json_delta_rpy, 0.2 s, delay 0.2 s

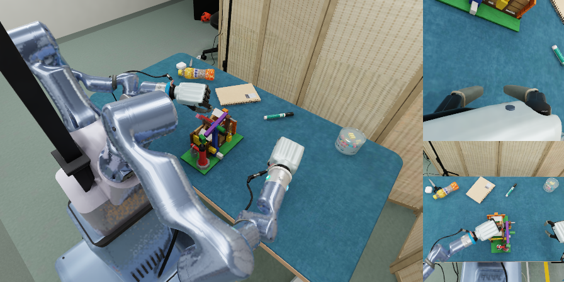R 378 -322 164, 29 50 -82, 89 18 42, 27, tips -6 71 133, -4 122 140, -12 86 85, -30 85 81, -49 91 78. L 372 -26 178, 40 -39 -83, 27 -82 51, 0, tips -8 84 129, -6 110 137, 5 86 86, 23 87 81, 41 93 79. Camera -130 -521 780, 49 47 -73, 68 -73 0

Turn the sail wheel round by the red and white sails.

{"right": {"grip": 0.30}, "left": {"position": {"x": -6.5, "y": -0.5, "z": 0.3}}}
